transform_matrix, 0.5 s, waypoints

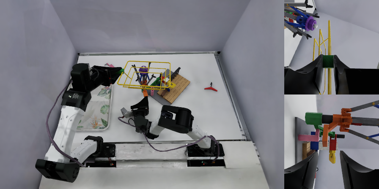R 284 31 95, 100 4 -3, 3 8 100, 43. L 293 162 375, 80 -52 -31, 37 2 93, 18. Camera -173 54 959, 50 0 -87, -1 -100 0
right matrix: -0.042 0.030 0.999 0.284 0.996 0.080 0.039 0.031 -0.078 0.996 -0.033 0.095; gripper: 0.043
left matrix: 0.473 0.373 0.799 0.293 0.855 0.024 -0.518 0.162 -0.212 0.928 -0.307 0.375; gripper: 0.018

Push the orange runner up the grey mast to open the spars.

right matrix: 0.020 -0.002 1.000 0.297 1.000 0.004 -0.020 0.020 -0.004 1.000 0.002 0.091; gripper: 0.044
left matrix: 0.248 0.048 0.968 0.346 0.969 0.014 -0.249 0.171 -0.025 0.999 -0.043 0.363; gripper: 0.000
